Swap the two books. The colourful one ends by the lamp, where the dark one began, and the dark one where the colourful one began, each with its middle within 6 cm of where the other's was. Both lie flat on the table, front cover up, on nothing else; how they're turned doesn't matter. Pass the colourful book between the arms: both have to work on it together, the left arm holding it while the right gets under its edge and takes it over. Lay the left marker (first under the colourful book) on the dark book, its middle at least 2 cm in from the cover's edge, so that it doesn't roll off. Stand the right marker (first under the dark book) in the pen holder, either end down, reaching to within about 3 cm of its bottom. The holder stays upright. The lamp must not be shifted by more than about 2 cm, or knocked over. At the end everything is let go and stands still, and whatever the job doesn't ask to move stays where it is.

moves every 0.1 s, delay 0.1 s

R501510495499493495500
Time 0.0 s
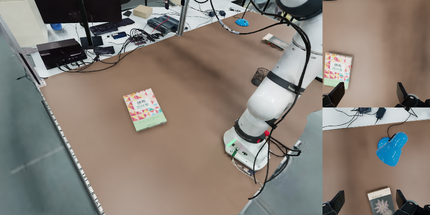C549 R740560670492598517584498554088e802523557 L524574473504600501582496557087e598519381

R502520490499487491500
R501525488499486489495
R502522489499485489495
R504520489498485489495
R504521488497485489500
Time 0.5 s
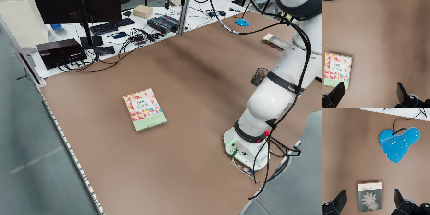C549 R741571664507599513564486575082e801523556 L524574473504600501582496557087e598519381

R503522489497485490500
R503521490498485490500
R503520490498485490495
R503520489498485490495
R503520489497485491494
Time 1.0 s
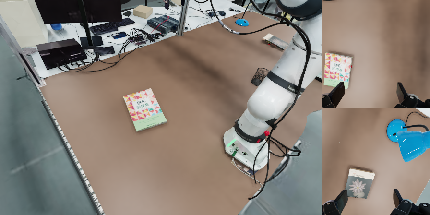C549 R742582659521597511539481590078e799523556 L524574473504600501582496557087e598519381

R504520490497485491500
R503520490497485490500
R502520490497485490500
R502519490496485491495
R503519491496485491495
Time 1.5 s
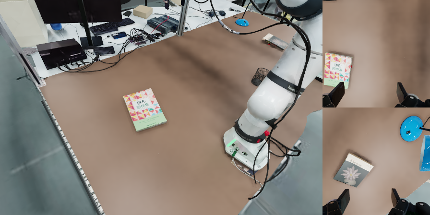C549 R743594652536593513505485599073e798523554 L524574473504600501582496557087e598519381

R503520492496485491494
R501521490496485490500
R502520491495485490500
R502519492495485491500
R503518492495485491500
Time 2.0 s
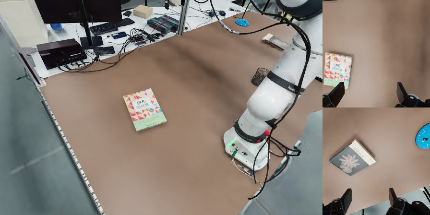C549 R744604647547587516475496597067e796523554 L524574473504600501582496557087e598519381

R503519491496485491500
R502519490495485491493
R502519491495485491493
R502519492495485491493
R501519492495485490500
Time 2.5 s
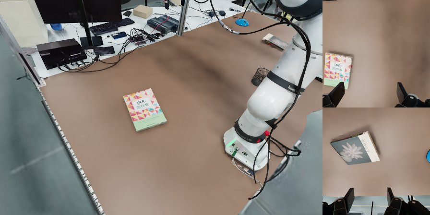C549 R745613642555580521451511587059e794523553 L524574473504600501582496557087e598519381

R502519491494486490500
R502518492494486491500
R502518492494486491495
R502518492494485491495
R501519491494486490494
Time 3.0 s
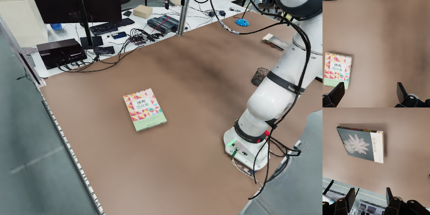C549 R745623637562573528433531568055e791524553 L524574473504600501582496557087e598519381

R502519492494486490500
R501519492494486490500
R501518492494486491500
R502518492494486490500
R502518492494486490500
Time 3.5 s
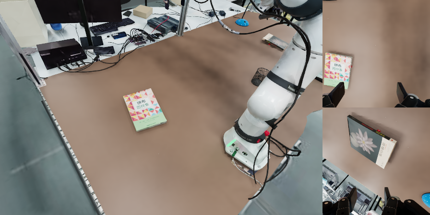C549 R746633632566565537426551543050e788526554 L524574473504600501582496557087e598519381

R501519492494486490500
R501518492493486490500
R502517492493487490500
R501518492493487490500
R501518492493486490500
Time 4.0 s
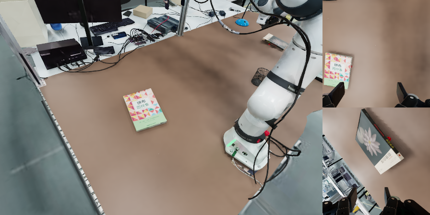C549 R747644627567557547431571513050e784528555 L524574473504600501582496557087e598519381

R501518492494486489500
R501518492494487489500
R500518492493487489500
R501518492493487489500
R502517492494487490500
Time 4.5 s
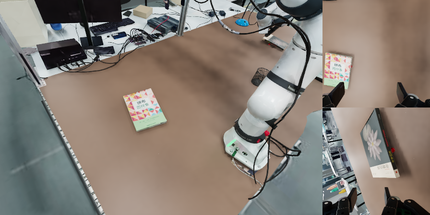C549 R747654622565550557447584486050e779531556 L524574473504600501582496557087e598519381

R501518491494487489500
R501518492493488489500
R501520493494490491500
R502519495496493494500
R501515497498495496500
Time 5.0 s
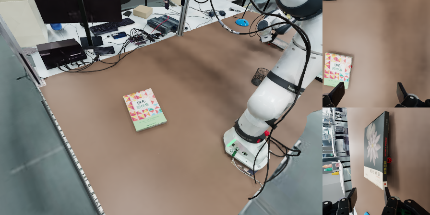C549 R748664617561546564467589468050e775535558 L524574473504600501582496557087e598519381

R501511500
R501510502
R502510503
R501509503
R501507502
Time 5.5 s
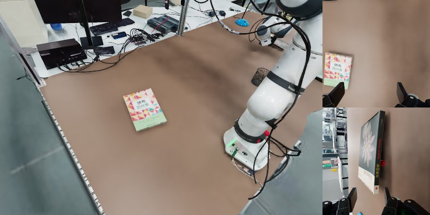C549 R749669617561546565469589466050e772538560 L524574473504600501582496557087e598519381

R501507502
R501508502
R501508503
R500504502
hold
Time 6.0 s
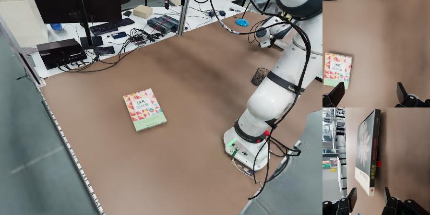C549 R750672618561545565469589466050e771539561 L524574473504600501582496557087e598519381

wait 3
R502501502
R504503503
R505503504
R505504504
R505504504
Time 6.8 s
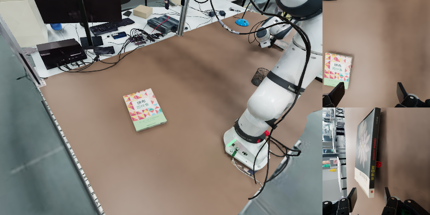C549 R751673619561546565469589467050e771540562 L524574473504600501582496557087e598519381

R505504503
R505504503
R505503503
R504503503
R504504504
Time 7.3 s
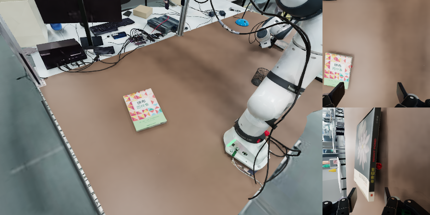C549 R753674621561545565469589467050e771540563 L524574473504600501582496557087e598519381

R505504504
R505504503
R505504503
R504504503500499500500
R504504503
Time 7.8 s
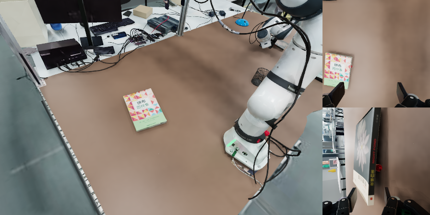C549 R755676622561545565469589466050e772540564 L524574473504600501582496557087e598519381

R503505502
R502506502
R501507502
R501508501
R500507501
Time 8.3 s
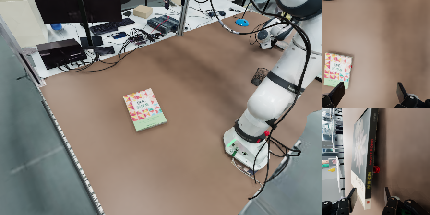C549 R756679623560546565470589466050e771542565 L524574473504600501582496557087e598519381

R500507501
R500500500
R500500500
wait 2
R506499506
R512499512500499500500
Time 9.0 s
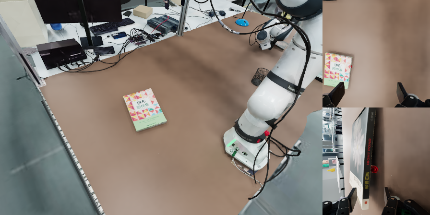C549 R757679623561545565470589466050e771542566 L524574473504600501582496557087e598519381

R516499516
R516500515
R513500515
R512501515
R511501512
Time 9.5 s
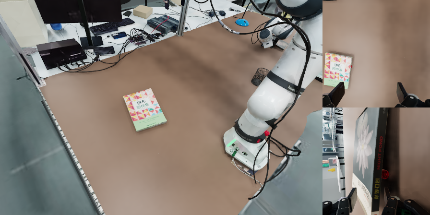C549 R764679631560545566470589466050e774541567 L524574473504600501582496557087e598519381

R508500509
R504498504501499499500
R502495502503499498500
R501491501506500495493
R501488501508500493493
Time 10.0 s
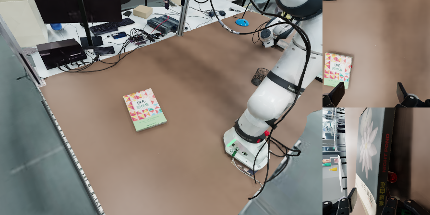C549 R767677634561541568473591469048e774541568 L524574473504600501582496557087e598519381

R501486501509500492487
R502485501510501491493
R502485502506501495488
R501489503502501498494
R502494503500500500495
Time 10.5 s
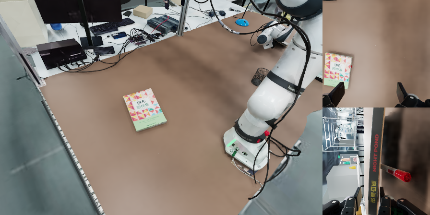C549 R767671634564526572483597481031e769544566 L524574473504600501582496557087e598519381

R502499500
R500503498500500500471
R500501500500500500471
R500499501500500500474
R501498501500500499482
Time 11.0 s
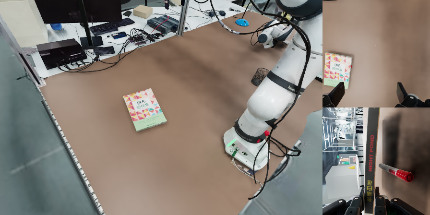C549 R767671635564527572482596480017e770544566 L524574473504600501582496557087e598519381

R500498501500500499483
R500498501501500499483
R500498500
hold
hold
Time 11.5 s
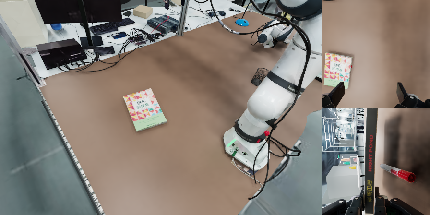C549 R767670635564526572483597480017e770543565 L524574473504600501582496557087e598519381

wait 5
R496488493
R492476485
R488465474501507499490
R487465470501514498490
R485475471501518498490
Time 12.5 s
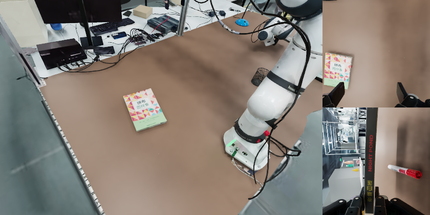C549 R763658626571523566483597484017e771540561 L524574473504600501582496557087e598519381

R485481474500519499490
R488486473500519498490
R485486472500519498490
R483487470500519499490
R484486470500520500490
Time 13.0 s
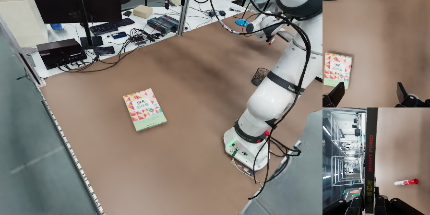C549 R755650611590521538481598492017e765545560 L524574473504600501582496557087e598519381

R484486472500520500490
R483487472500519499490
R481490471500519499490
R480489471500519500490
R478490473500520500490
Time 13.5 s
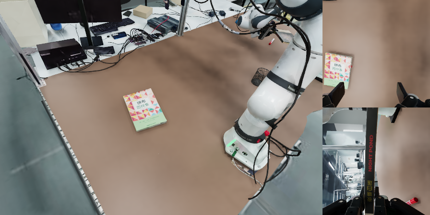C549 R746643595598521504479598499017e759554563 L524574473504600501582496557087e598519381

R478491474500520500490
R476494474500519500490
R475495474500519500490
R473494474500519500490
R473496475500520500490
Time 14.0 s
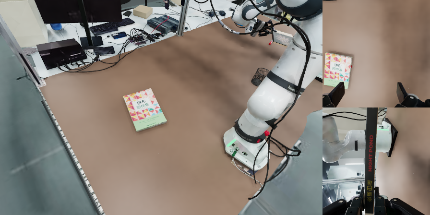C549 R734640581593521470480598507017e754564566 L524574473504600501582496557087e598519381

R473498476500520500490
R472498477499520500490
R471499478500520500490
R470499477500520500490
R470500477500520501490
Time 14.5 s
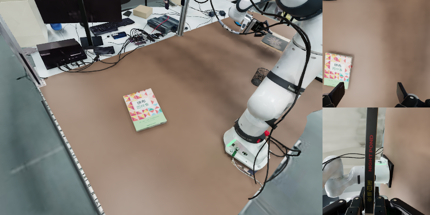C549 R719639568576520439484598513017e753571571 L524574473504600501582496557087e598519381

R470500478500520500490
R471500478500520500490
R471500478500520500490
R470500479501520500490
R469500479500520500490
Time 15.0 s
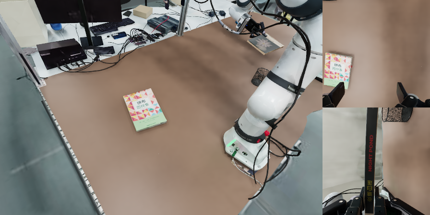C549 R703640557550521416490598518017e756569573 L524574473504600501582496557087e598519381

R469502480500520500490
R470503481500520500490
R469502482500520501490
R468502483500520501490
R467503484500520500490
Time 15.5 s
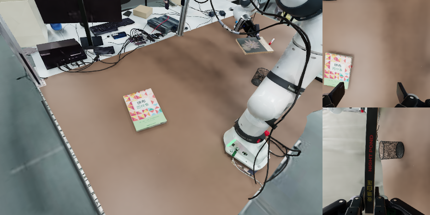C549 R688641549521520404495598520017e760561573 L524574473504600501582496557087e598519381

R467503484500520500490
R467504485500520500490
R467504486501520500490
R467505487501520500490
R466505488500521500490
